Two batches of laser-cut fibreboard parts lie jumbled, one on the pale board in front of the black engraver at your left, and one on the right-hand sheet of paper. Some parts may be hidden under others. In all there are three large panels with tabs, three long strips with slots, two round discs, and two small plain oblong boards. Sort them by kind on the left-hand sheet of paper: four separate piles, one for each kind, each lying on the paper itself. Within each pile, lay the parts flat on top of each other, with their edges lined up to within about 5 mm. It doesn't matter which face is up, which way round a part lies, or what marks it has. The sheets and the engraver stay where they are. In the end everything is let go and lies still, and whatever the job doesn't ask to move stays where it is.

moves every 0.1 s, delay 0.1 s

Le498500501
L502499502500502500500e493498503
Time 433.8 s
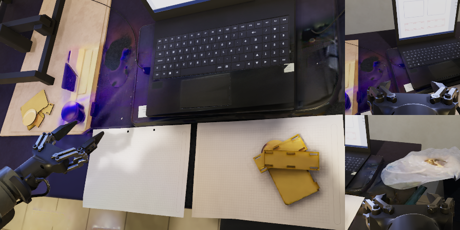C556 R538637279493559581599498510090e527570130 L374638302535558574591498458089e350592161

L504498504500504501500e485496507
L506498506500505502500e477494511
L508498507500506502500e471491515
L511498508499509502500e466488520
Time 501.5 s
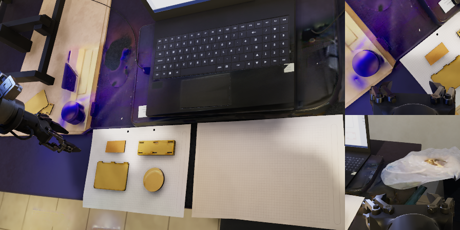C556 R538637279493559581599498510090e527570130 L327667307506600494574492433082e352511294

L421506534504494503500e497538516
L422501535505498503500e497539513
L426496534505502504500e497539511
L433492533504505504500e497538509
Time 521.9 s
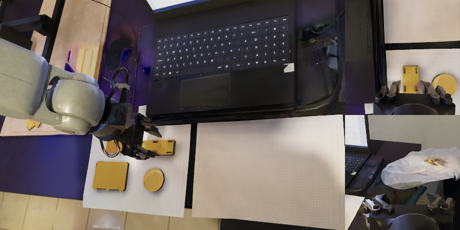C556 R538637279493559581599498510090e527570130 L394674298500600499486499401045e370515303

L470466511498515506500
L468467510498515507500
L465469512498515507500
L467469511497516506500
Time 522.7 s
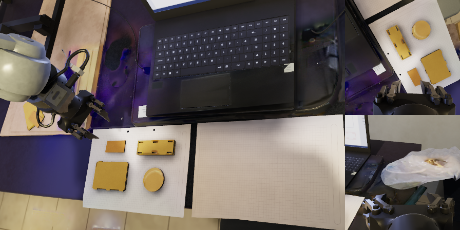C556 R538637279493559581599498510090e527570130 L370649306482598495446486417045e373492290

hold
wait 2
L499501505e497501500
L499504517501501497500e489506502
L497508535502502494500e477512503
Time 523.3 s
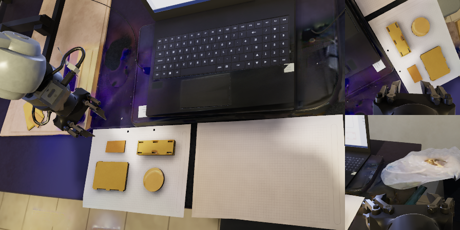C556 R538637279493559581599498510090e527570130 L370649307482598495446486417045e371492289

L489511550504502492500e467519503
L477512561505502492500e459525503
L459513563505502494500e454530500
L439513561504501497500e451534497
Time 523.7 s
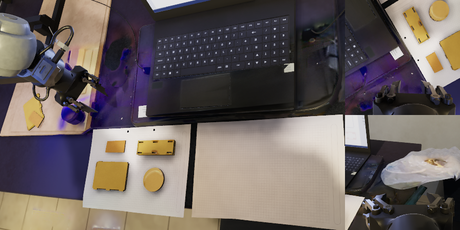C556 R538637279493559581599498510090e527570130 L364654326493600500441496419045e358499290

L419513552503499499500e450537492
L401512539503498502500e451538487
L388511520501498506500e454537483
L384510501498497508500e460535481
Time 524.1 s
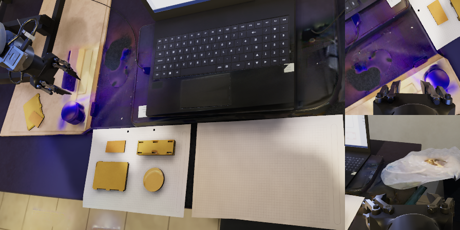C556 R538637279493559581599498510090e527570130 L331659343494600503440498420045e339513286

L389507487497496508500e466531480
L402504479496496507500e473525481
L424501477496496506500e480519485
L452500485498497505500e488511490
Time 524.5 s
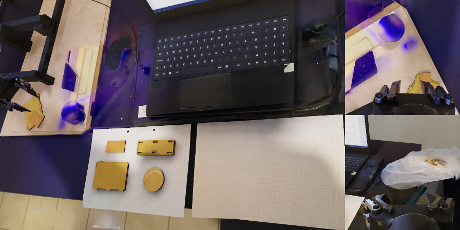C556 R538637279493559581599498510090e527570130 L291662337484599497444488418045e326525279

L481499496e496504496
L497499501
hold
hold
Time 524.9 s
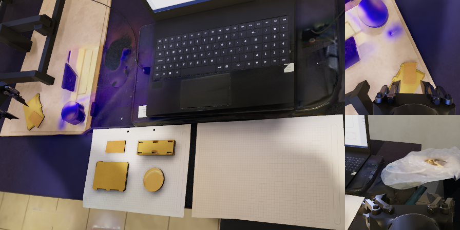C556 R538637279493559581599498510090e527570130 L282662334481598495446486417045e322528276

hold
L499510498502501496500
L499521496504503492500
L496527492504503491500
L496527494504503491500
L497518499502501495500
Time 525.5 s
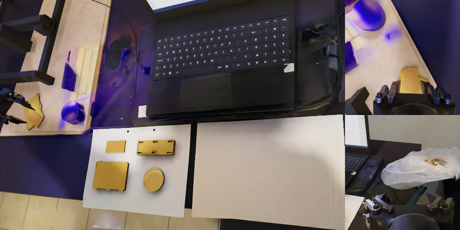C556 R538637279493559581599498510090e527570130 L283670333492600501441496419045e320532275

L495512498
L499505502
L500502502
L500501501501500500477
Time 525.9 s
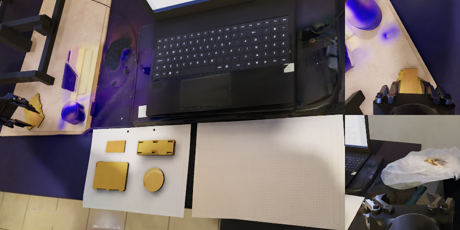C556 R538637279493559581599498510090e527570130 L282675333495600502441498419045e320536275

L500500501501500500477
L501500500500500500483
L500500499500500500492
L500501499500500500492
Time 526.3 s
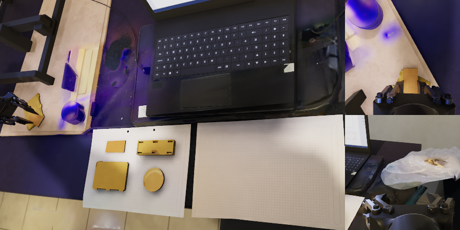C556 R538637279493559581599498510090e527570130 L282675333495600503441499419030e319536274

L500501499500500500492
L499496499
L499492500
L498474488500493500490
L497458476500486500490
L498455467501483499490
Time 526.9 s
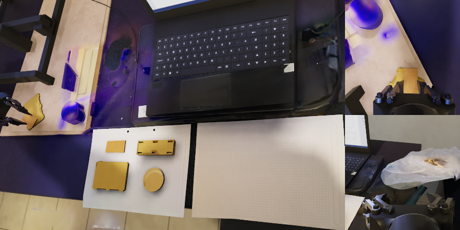C556 R538637279493559581599498510090e527570130 L279665328493600501449498414030e317529267

L500459463501483499490
L500462458501483499490
L497463455501483499490
L497477472500491500490
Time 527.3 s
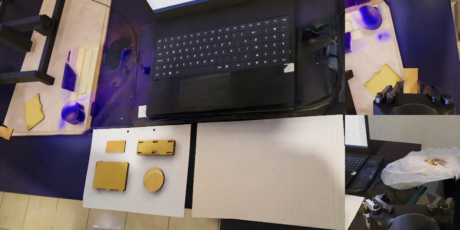C556 R538637279493559581599498510090e527570130 L278649312494600502473500404030e313517252

L499493489
L503501499
hold
hold
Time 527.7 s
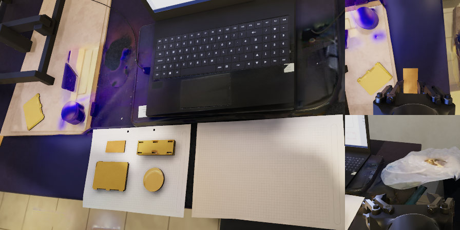C556 R538637279493559581599498510090e527570130 L278647309494600501474499403030e315511251

hold
L505499505501499500490e502498503
L521499516503498499490e508492510
L545500529506498498490e516485521
L568504535507498497490e524480532
L587513529505497496490e532481543
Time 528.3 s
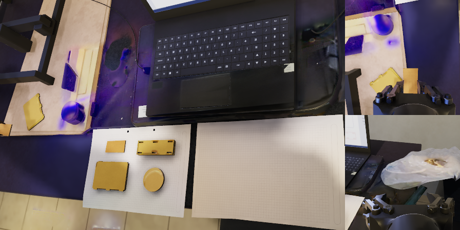C556 R538637279493559581599498510090e527570130 L293647320495599509479508403030e321507258

L599524516502497497490e539486551
L603533496499498498490e543494554
L601540474495498499490e545502554
L590541455491499500490e544509551
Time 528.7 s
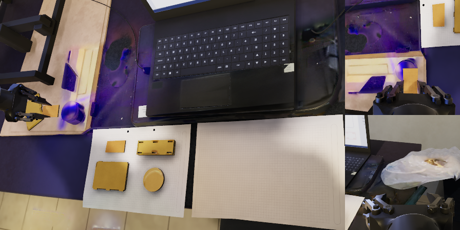C556 R538637279493559581599498510090e527570130 L331658323496599512486511402030e337503277

L575536446490500501490e539514543
L554526449491500502490e531514532
L532516464494501501490e519510519
L514507484e508505508
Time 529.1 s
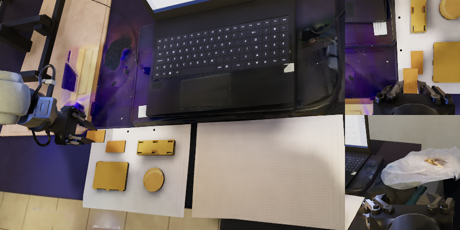C556 R538637279493559581599498510090e527570130 L353668305494600501486500401030e349507290

L503502495
hold
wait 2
L508506499
L514513497
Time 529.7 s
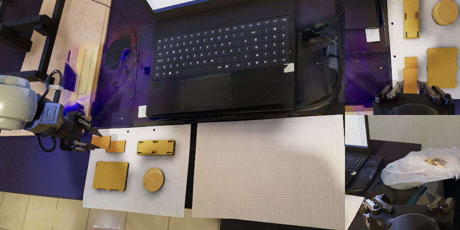C556 R538637279493559581599498510090e527570130 L354669304494600501486500401030e350508292

L514516497
L510516498
L505513501
L501510501
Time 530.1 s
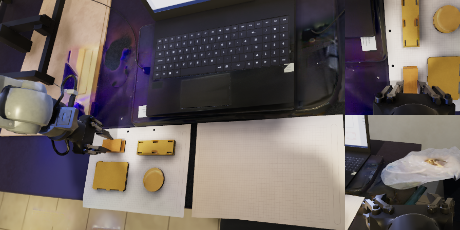C556 R538637279493559581599498510090e527570130 L358675302494600500486500401030e351514295

L499506501
L500503501
L500502501500499500514
L500501501500499500512
